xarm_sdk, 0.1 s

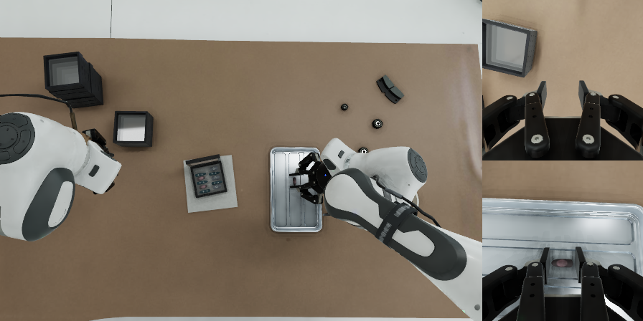R 504 -169 16, -2 53 -85, 100 4 0, 31. L 526 297 151, 3 1 -100, -97 -23 -3, 44. Camera 427 7 886, 15 -3 -99, 0 -100 3
right.set_servo_cartesian([503.8, -169.3, 15.9, 179.9, -31.9, 92.3])
right.set_gripper_position(300)
left.set_servo_cartesian([526.3, 297.3, 151.0, -178.0, 0.0, -76.7])
left.set_gripper_position(430)

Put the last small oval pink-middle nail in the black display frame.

right.set_servo_cartesian([504.0, -169.4, 15.9, 179.8, -31.9, 92.4])
right.set_gripper_position(268)
left.set_servo_cartesian([526.5, 297.1, 150.8, -178.0, 0.0, -76.8])
left.set_gripper_position(427)
